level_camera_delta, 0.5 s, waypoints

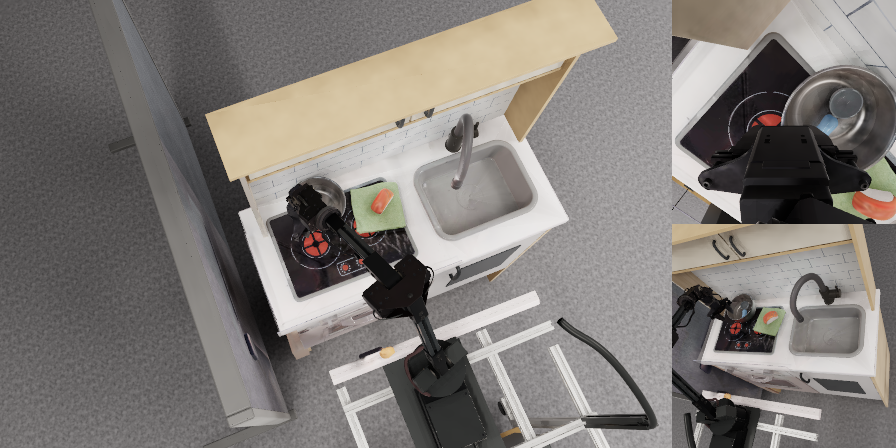R -56 1205 384, 0 100 0, 40 0 92, 35. Camera 1341, 0 95 30, 100 0 0

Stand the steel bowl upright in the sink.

R499524501500500501465
